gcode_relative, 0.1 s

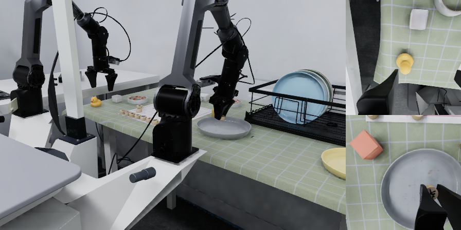R 350 -243 54, 4 21 -98, 99 -14 1, 23. L 324 301 91, 0 0 -100, -4 -100 0, 99. Camera -567 -676 372, 79 54 -30, 57 -82 0

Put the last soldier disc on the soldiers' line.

T1 G91 G1 X1.3 Y14.0 Z0.6 A0.0 B0.0 C0.0 S16.4
